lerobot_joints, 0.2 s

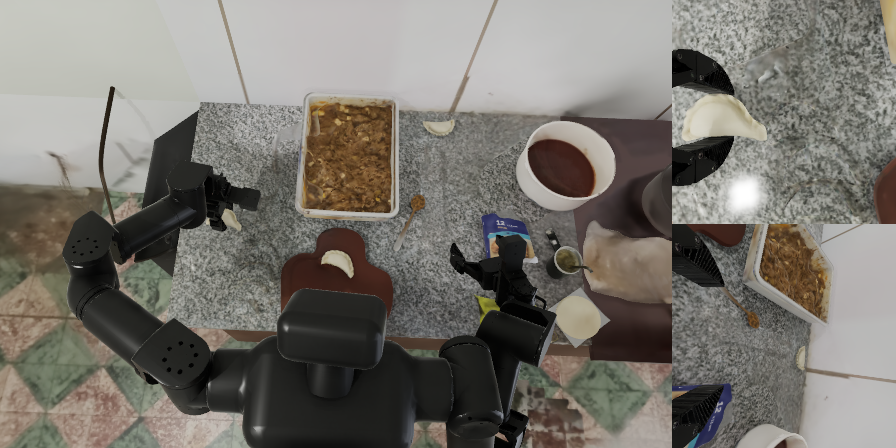R joints 22 -11 -31 -153 1 73 46, 373 -336 204, 78 21 -59, 25 -97 -3, 105. L joints -76 57 -99 -95 0 29 -63, 462 325 58, 0 1 -100, -99 17 0, 49. Camera -40 -5 1356, 36 1 -93, 4 -100 1
{"right_j1.pos": 21.8, "right_j2.pos": -11.5, "right_j3.pos": -30.7, "right_j4.pos": -153.4, "right_j5.pos": 1.2, "right_j6.pos": 73.0, "right_j7.pos": 45.7, "right_grip.pos": 100, "left_j1.pos": -76.1, "left_j2.pos": 57.4, "left_j3.pos": -99.0, "left_j4.pos": -94.7, "left_j5.pos": -0.2, "left_j6.pos": 28.6, "left_j7.pos": -63.0, "left_grip.pos": 46}

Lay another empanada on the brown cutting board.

{"right_j1.pos": 21.8, "right_j2.pos": -11.5, "right_j3.pos": -30.7, "right_j4.pos": -153.4, "right_j5.pos": 1.2, "right_j6.pos": 73.0, "right_j7.pos": 45.7, "right_grip.pos": 100, "left_j1.pos": -76.9, "left_j2.pos": 58.5, "left_j3.pos": -100.9, "left_j4.pos": -100.7, "left_j5.pos": -3.7, "left_j6.pos": 25.3, "left_j7.pos": -64.0, "left_grip.pos": 44}
